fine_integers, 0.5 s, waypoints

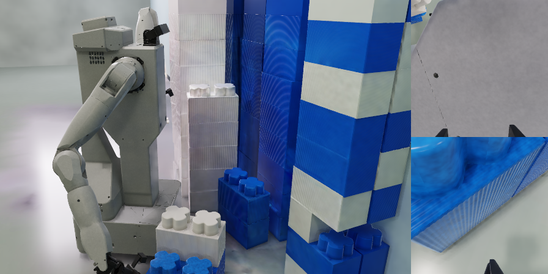R 155 -579 174, 55 41 -73, 66 -74 8, 0. L 45 202 735, 11 -94 -33, -25 -35 90, 38. Camera 532 -1753 1268, -9 93 -34, 100 10 0
15542,-57881,17401,-25595,-10247,-10599,0,4536,20245,73488,19081,-1762,2759,3779

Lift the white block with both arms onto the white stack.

15955,-56199,14662,-25113,-11029,-10111,0,1578,18900,70078,17785,-655,3075,3110
